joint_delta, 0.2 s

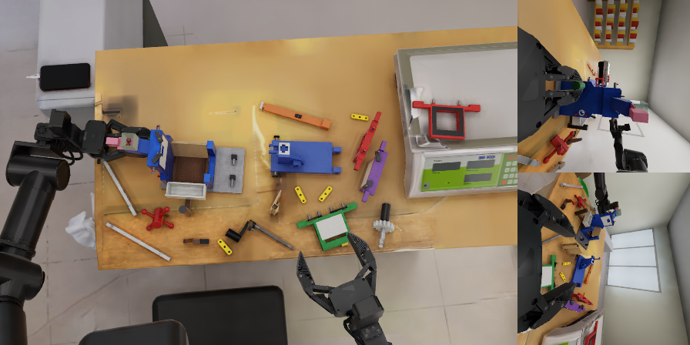R joints 81 -10 -55 -159 -50 6 26, 265 -318 167, 91 29 -29, 30 -95 -1, 103. L joints -51 24 -47 -44 49 -13 -87, 517 48 73, -12 -99 0, -99 12 5, 19. Camera 206 -187 1113, 21 -1 -98, -6 -100 0

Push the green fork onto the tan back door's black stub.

L502498497490499504509481
